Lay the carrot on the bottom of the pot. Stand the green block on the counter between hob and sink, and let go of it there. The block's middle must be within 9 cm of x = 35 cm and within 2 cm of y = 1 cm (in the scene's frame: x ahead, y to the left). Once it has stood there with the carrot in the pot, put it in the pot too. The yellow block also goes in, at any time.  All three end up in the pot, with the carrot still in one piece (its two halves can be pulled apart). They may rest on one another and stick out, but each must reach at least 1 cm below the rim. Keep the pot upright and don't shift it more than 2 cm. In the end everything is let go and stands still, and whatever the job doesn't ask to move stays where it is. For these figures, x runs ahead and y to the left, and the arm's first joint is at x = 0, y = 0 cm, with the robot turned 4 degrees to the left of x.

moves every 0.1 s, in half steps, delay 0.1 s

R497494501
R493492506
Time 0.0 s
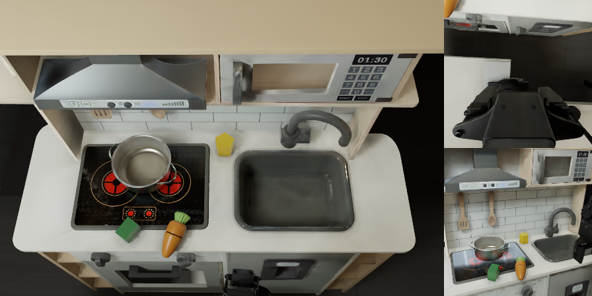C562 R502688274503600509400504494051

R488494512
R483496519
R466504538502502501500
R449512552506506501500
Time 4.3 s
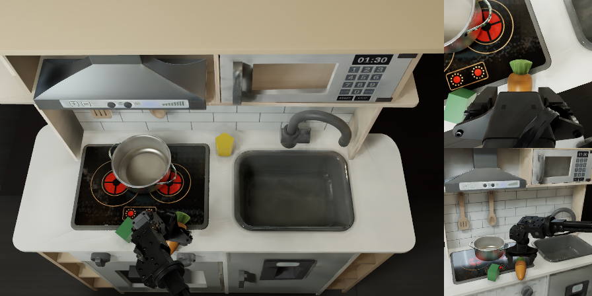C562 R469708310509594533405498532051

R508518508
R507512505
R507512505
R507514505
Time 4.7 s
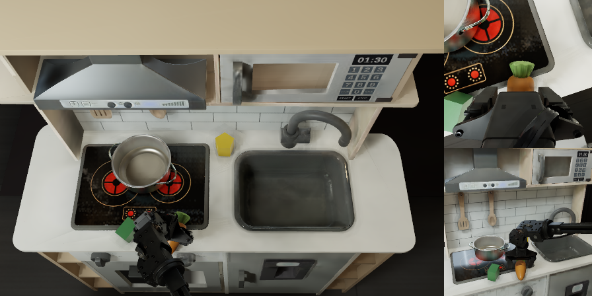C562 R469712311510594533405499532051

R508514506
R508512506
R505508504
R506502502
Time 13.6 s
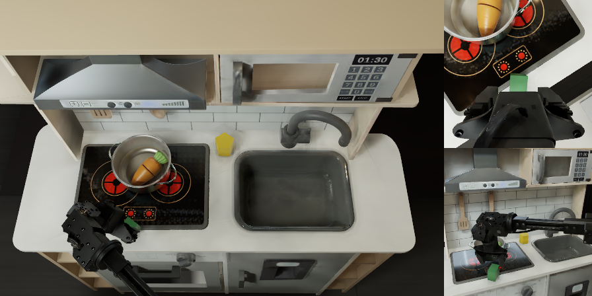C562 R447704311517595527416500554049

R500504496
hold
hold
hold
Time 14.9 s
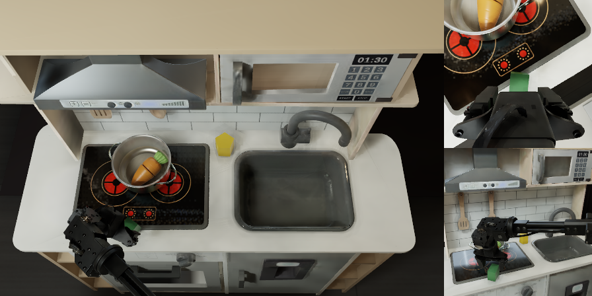C562 R446708311516594530414499551049

R507518509
R508514508
R509518508
R508520508
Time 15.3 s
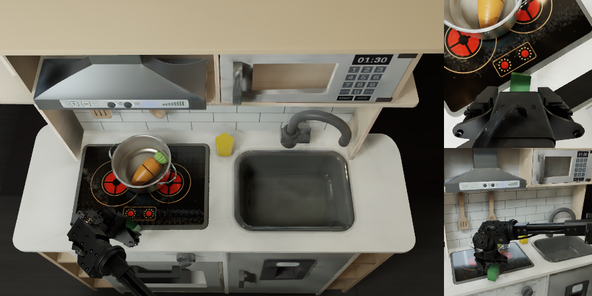C562 R446710311515594530413498550049

R507518509
R509520510
R508516508
R508510506498504499460
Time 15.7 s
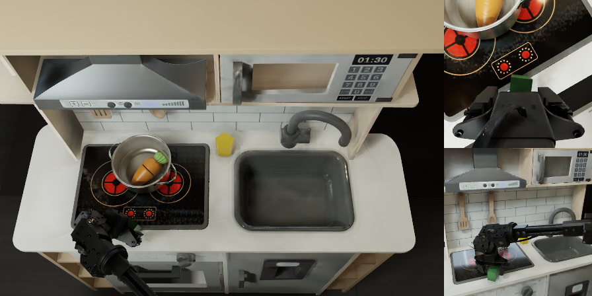C562 R447713312515594530413498550049

R507506505498504499460
R505506504498504499464
R505504504498504499475
R505506504498502499475
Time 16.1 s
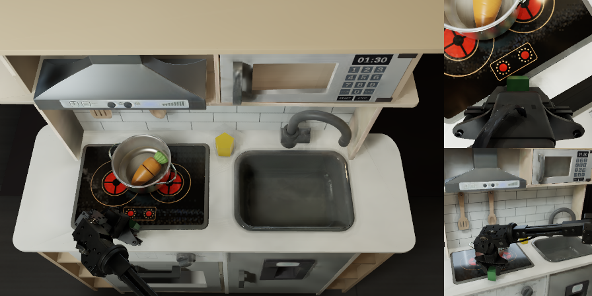C562 R447713312515594530414498550026

R505504504498502499475
R503502503
R504504502
R504504502
hold
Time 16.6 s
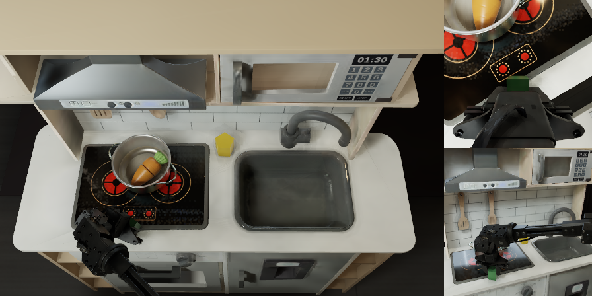C562 R447713313515594530414498551026

R500478500
R498454499
R506456501
R509462504503496503490
R536472511500488500490
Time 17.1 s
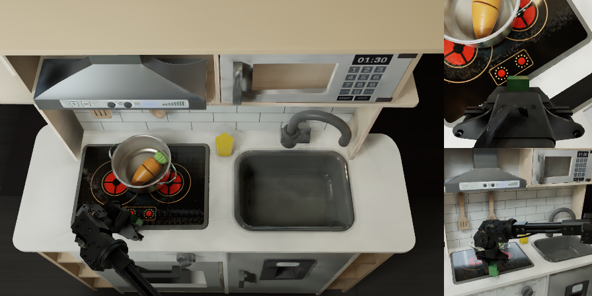C562 R449710314519594529415501552026

R557466520501482503490
R552470516500488504490
R552480516499486506490
R557484520498476506490
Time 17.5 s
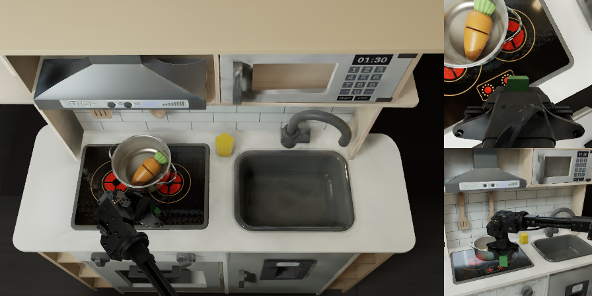C562 R459705318517594529410503543026

R562482523498480506490
R561484524499480506490
R566490524498476504490
R557490520500482504490
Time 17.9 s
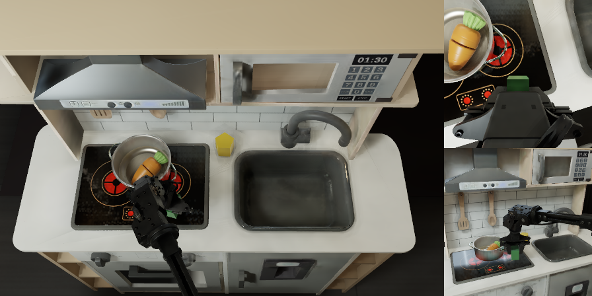C562 R473705323510596526403504523026

R552494525500482504490
R555498530500478504490
R542498523500488504490
R541500520500490504490
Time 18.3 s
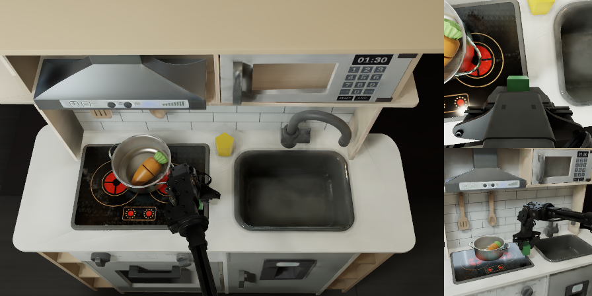C562 R484705327505597524401502512026

R541502522501484503490
R531500518502490501490
R526504516501494503490
R521506516503492503490
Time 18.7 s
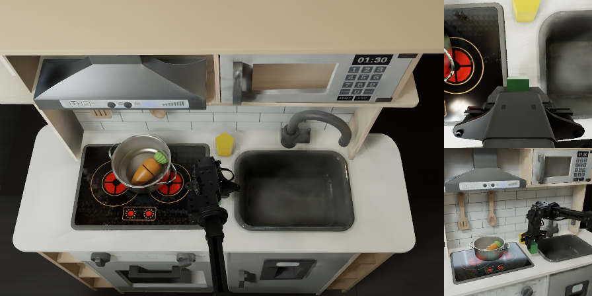C562 R490708330502597523400502503026

R520508513504494502490
R510508507
R501512503
R500510500
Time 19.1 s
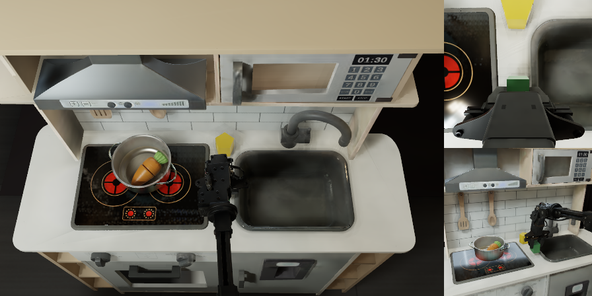C562 R494710333502597524400502502026

R499510497
R496508500
R495508502
R493510501
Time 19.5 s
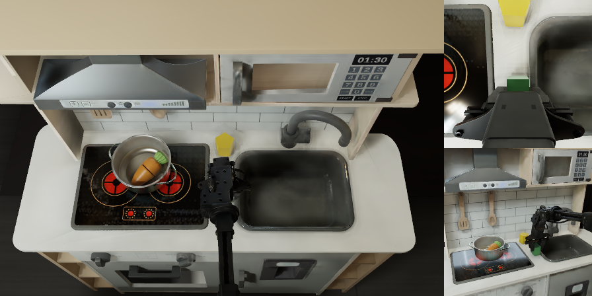C562 R495713333502597524400502502026

R494506499
R494500499502496501525
R492502499499498502525
R492500499499498502521
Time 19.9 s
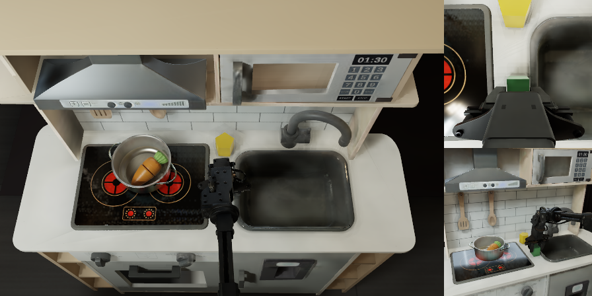C562 R495714333502597524400501501046

R494496499
R492494499
R494494499
R496496498
